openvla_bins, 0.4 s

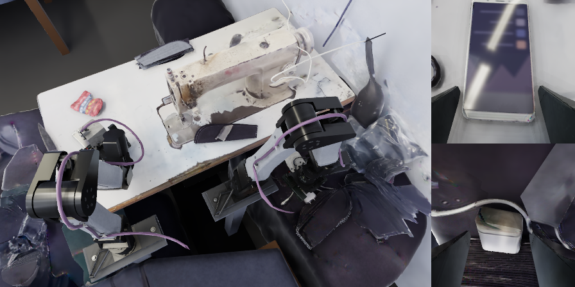R 319 174 976, 0 45 90, 80 -53 27, 66. L -379 17 928, -69 -37 62, 67 -66 34, 86. Camera 857, -1 -44 -90

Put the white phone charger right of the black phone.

128 129 129 128 129 129 195 128 128 128 128 128 128 255
